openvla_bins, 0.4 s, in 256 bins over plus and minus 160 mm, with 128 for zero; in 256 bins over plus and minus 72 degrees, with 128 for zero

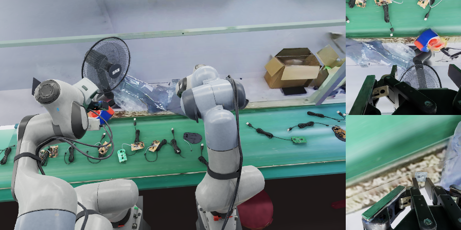R 158 -56 1367, 3 56 83, -96 -23 19, 20. L -336 -26 888, -1 11 99, -100 6 -2, 88. Camera 1113, -3 -56 -82

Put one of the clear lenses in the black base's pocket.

128 125 123 128 128 128 0 128 128 128 128 128 128 255
